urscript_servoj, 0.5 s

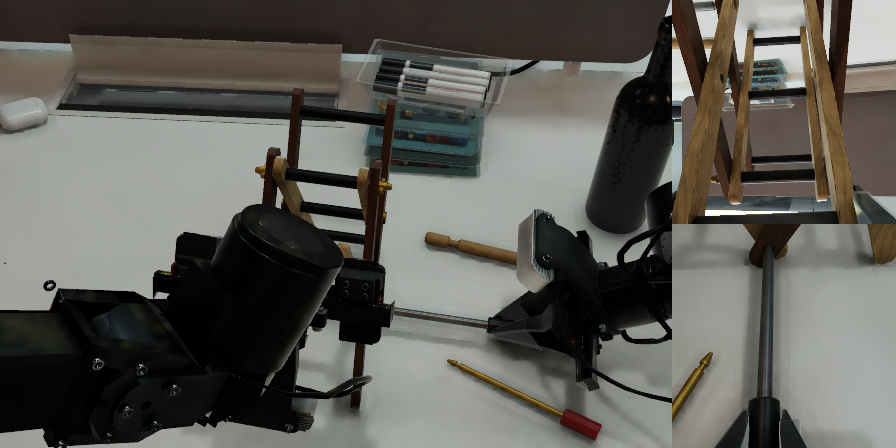R joints -3 136 100 -45 -55 -84, 474 -173 24, 11 82 -57, 99 -10 4, 16. L joints -50 99 66 -1 -38 158, 396 16 174, 88 -10 -47, 11 99 0, 80. Camera -28 -56 625, 72 7 -69, 10 -100 0
servoj([-0.0524, 2.3656, 1.7472, -0.7848, -0.9612, -1.4675]) # right
rq_move(209) # right
servoj([-0.8727, 1.7275, 1.1539, -0.0213, -0.6623, 2.7618]) # left
rq_move(23) # left

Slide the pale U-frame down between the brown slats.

servoj([-0.0207, 2.3723, 1.7579, -0.7635, -0.9578, -1.4128]) # right
rq_move(255) # right
servoj([-0.8730, 1.7280, 1.1539, -0.0211, -0.6642, 2.7612]) # left
rq_move(144) # left
